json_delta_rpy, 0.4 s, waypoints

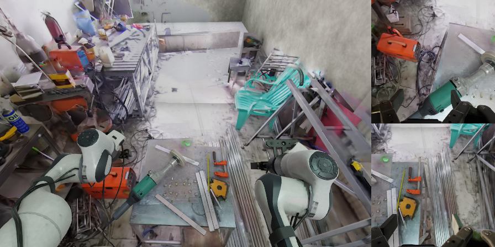R 353 -362 414, 52 0 -85, 0 -100 0, 88. L 438 317 328, 38 5 -92, 23 -97 5, 80. Camera -75 -44 1107, 70 3 -71, 2 -100 -2

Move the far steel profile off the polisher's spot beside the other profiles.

{"left": {"position": {"x": 106.0, "y": -43.3, "z": -61.7}, "rotation": {"roll": -3.1, "pitch": 6.1, "yaw": 14.3}, "grip": 0.82}}
